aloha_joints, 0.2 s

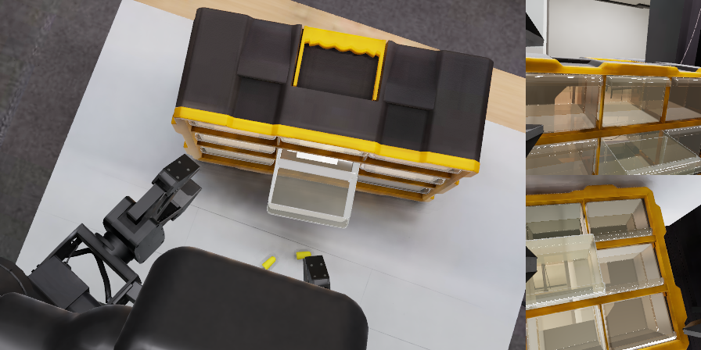R joints 44 -23 30 -106 80 6 -31, 177 -58 165, 88 45 -15, 22 -12 97, 0. L joints 64 22 -5 -138 -82 -3 11, 225 135 298, 91 -38 -18, -21 -3 -98, 66. Camera 110 -4 1248, 15 5 -99, 33 -94 0
[1.114, 0.385, -0.081, -2.412, -1.425, -0.053, 0.185, 0.62, 0.774, -0.405, 0.530, -1.845, 1.400, 0.110, -0.538, 0.00]

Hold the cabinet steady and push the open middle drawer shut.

[1.114, 0.385, -0.081, -2.412, -1.425, -0.053, 0.185, 0.61, 0.753, -0.400, 0.547, -1.830, 1.451, 0.127, -0.531, 0.00]
